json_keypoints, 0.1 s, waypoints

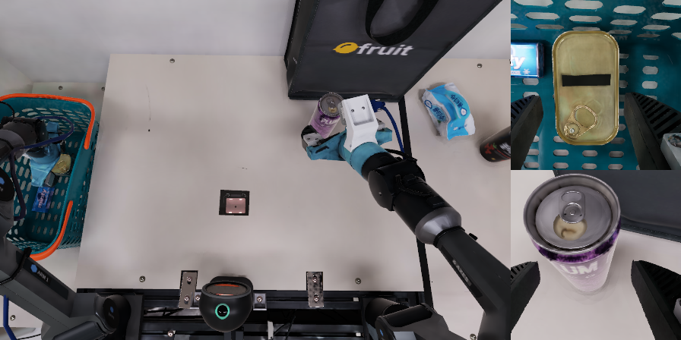R 394 -177 249, 69 19 -70, 26 -96 -1, 82. L 355 531 60, 1 33 -94, 100 -5 -1, 72. Camera 126 -8 860, 26 -1 -96, 1 -100 1
{"right": {"points": [311.8, -199.8, 333.2, 380.5, -127.5, 249.2, 407.4, -226.1, 248.6]}, "left": {"points": [354.5, 490.8, 172.9, 401.2, 528.5, 59.3, 309.4, 533.1, 60.3]}}

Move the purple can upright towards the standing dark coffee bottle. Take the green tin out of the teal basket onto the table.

{"right": {"points": [335.6, -190.5, 320.5, 405.4, -117.9, 237.7, 432.3, -216.1, 236.9]}, "left": {"points": [356.4, 499.9, 147.9, 402.7, 537.6, 34.3, 311.5, 542.9, 35.6]}}
